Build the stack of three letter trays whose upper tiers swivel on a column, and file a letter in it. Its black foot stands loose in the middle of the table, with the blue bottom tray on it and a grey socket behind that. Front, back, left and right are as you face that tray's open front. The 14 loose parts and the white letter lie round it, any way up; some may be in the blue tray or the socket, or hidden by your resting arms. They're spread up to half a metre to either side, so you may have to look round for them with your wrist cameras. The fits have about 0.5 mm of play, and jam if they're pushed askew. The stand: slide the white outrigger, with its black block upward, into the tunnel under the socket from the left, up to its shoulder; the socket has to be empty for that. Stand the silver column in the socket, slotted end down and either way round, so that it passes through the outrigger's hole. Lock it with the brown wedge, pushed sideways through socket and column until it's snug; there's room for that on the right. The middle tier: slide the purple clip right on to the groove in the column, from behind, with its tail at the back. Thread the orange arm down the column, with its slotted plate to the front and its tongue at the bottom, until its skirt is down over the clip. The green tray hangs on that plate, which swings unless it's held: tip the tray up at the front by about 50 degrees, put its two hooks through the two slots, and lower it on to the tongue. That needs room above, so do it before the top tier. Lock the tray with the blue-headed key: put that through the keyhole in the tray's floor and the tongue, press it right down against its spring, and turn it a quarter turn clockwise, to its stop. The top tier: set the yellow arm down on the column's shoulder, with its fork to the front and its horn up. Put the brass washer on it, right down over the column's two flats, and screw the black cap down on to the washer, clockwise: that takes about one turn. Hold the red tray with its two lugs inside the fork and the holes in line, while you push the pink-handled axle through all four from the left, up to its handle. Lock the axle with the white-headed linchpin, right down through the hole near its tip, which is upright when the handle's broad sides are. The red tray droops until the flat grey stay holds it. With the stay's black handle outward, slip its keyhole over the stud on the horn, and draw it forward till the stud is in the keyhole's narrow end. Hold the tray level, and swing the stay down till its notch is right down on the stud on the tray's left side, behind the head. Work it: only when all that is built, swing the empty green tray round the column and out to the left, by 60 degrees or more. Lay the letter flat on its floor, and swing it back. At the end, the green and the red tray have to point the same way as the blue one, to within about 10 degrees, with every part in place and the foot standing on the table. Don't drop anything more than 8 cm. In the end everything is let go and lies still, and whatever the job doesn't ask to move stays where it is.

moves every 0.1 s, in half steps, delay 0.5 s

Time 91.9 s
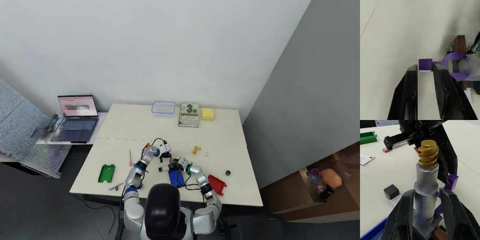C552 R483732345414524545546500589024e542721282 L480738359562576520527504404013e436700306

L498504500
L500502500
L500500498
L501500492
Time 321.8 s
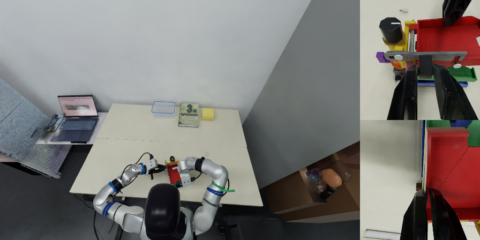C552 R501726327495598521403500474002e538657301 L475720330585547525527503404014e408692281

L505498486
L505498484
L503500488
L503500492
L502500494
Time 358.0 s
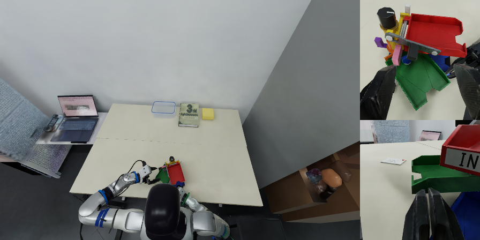C552 R477740311417502556556495583000e548723257 L467716320580549534539499408059e405676269

R496492500
R496492500
R498496500
hold
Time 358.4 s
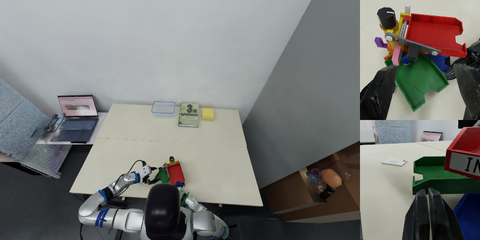C552 R476740311417501555555496583000e547724257 L467716320580549534539499408059e405676269

hold
hold
R519500491 L496502500498490506500
R535498483 L492502497495480508500
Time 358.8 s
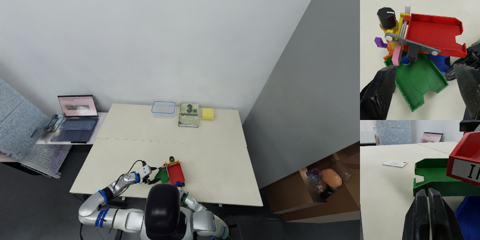C552 R475739311417500555555496583000e547724256 L467716320580549534539499408059e405675269

R562496479496502500500 L492504495493474508500
R573492484494504502500 L498502498496474504500
R565492493492506501500 L502500500498480502500
R566488503492506503500 L498510498496482504460
R574488508488506501500 L496516498494482504460
R587488511486508499500 L494520498494482506460
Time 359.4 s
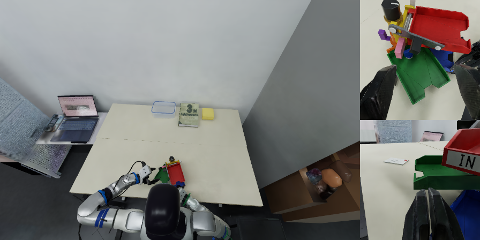C552 R479740308416502554554494584000e549722255 L466718320575554539546499411059e405672268

R587482517486508499540 L492524497494480506473
R585478520486506499540 L492524495494480506487
R585476522486506499540 L494524496494480504500
R581464522486502497530 L494530496494480506500
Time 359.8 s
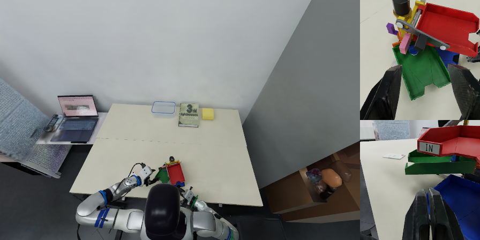C552 R491739306417505555555497583000e556716252 L465718320568556547557499418037e407668268

R579454522488498495517 L494534496494480506500
R571450521490494493507 L494534494493482508500
R549462520494498498500 L494524494496488506500
R526462522500494496500e507466509 L496526494496490506500
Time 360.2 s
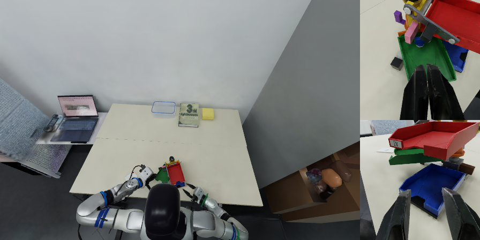C552 R505737308418512556557503582036e564705252 L464722320560560553567499426000e406670268

R510462523503490492500e505470510 L496528496496488504500
R508464523503488488500 L498530494496490504500
R506468521503492490500 L496526494498490504500
R502480520505496492500 L498518496498494504500
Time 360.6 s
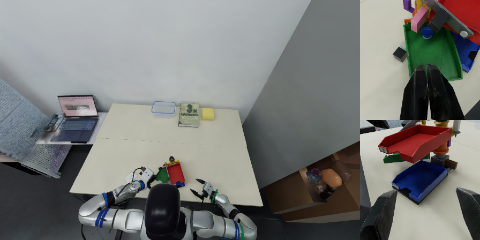C552 R517731310416520551553507584060e569693255 L463726320551563558575499434000e404677268

R498488520504498494500 L500512498
R495496520504500494500 L502510496500498502500
R495498518502500494500 L502510498500496502500
R495502516503500492500 L502510498
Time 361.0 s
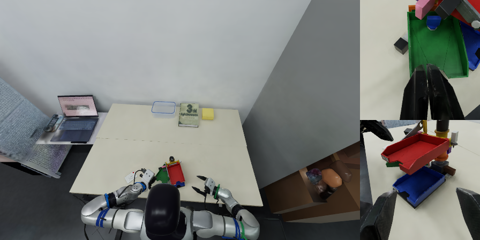C552 R518725312414523545547505588060e570688257 L462731320546566560580498441000e404682269

R495502516503500492500 L502510496500498502500
R499502512502502494500 L502506498
R505502510 L502504498
R509500509
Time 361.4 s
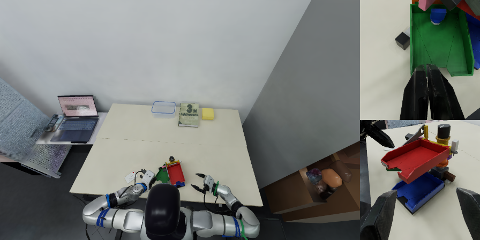C552 R516722314413523543544503590060e570687258 L461733320543567561583499444000e404685269

R509500509 L504500498
R509500509 L504498498
R509500509 L504498498
R509500509 L504498498
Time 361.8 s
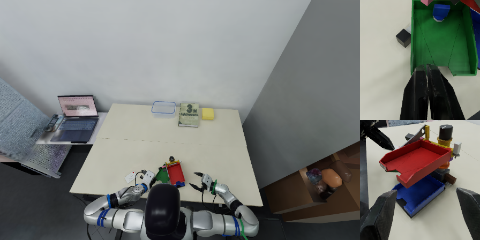C552 R514723315412525542543501590060e570688259 L461735319541568561584499446000e404687269

R508500507 L504500498
R504500502
hold
hold
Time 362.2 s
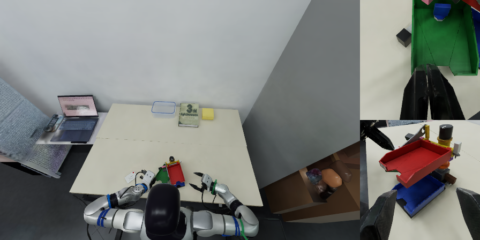C552 R514723315413525542543501590060e570688259 L461735319540568561584499446000e404687269

hold
hold
L507512511
L514524523
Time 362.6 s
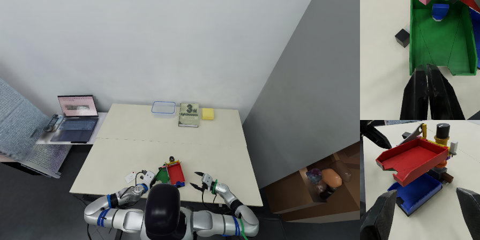C552 R515723316413526543544500590060e570688259 L461735319541568561584499445000e404688270

L510530531500502500500
L498532528
L481520533498492502500
L475510536498488500500
L473504534498486500500
L479498533498488498500
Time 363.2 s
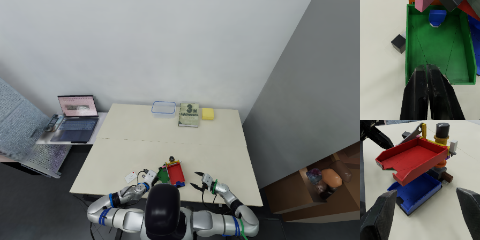C552 R515723316413526543545500590060e570688259 L464736322543566562583498444000e405692271

L484496529498488498500
L486496525498488498500
L491498517500492498500
L491496517500492498500
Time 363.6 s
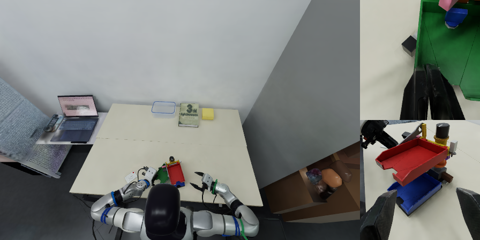C552 R515723316413526543545500590060e570688259 L462740327540567563585500447000e406695273

L491496519500492498500
L490496521500492498500
L491496519500492498500
L493496517500494498500
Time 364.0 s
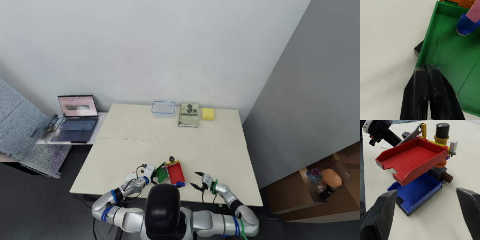C552 R515723316413526543545500590060e570688259 L459740331536568564588499452000e407696275

L495494512
L497494508
L498494506
L498494506
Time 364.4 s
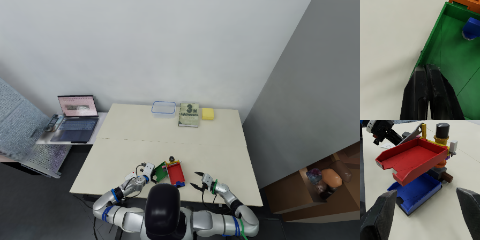C552 R515723316413526543545500590060e570688259 L457740334534568566590498456000e407696276

L498494506
L498494506
L500494504
L500496504
